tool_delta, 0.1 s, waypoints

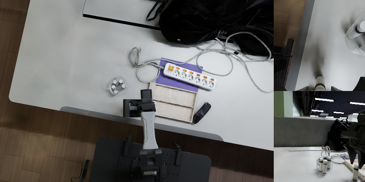R -3 1422 3, -47 88 -1, 0 1 100, 45. Camera 1508, -1 100 7, 100 1 0

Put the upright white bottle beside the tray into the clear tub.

R496501498499497500499
